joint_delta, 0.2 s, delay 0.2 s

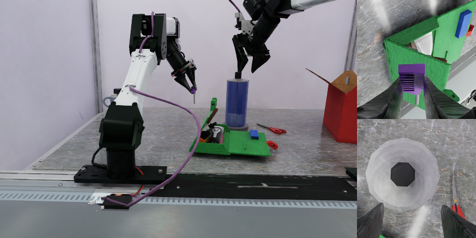R joints 37 103 95 -36 13 9, 399 -39 222, 69 26 -67, 37 -93 3, 50. L joints -9 141 144 -94 35 2, 406 143 150, -11 -57 -82, -14 -80 58, 17. Camera -551 157 300, 96 4 -26, 4 -100 0

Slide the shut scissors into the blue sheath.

R434471465432419444516 L500500500500500500483
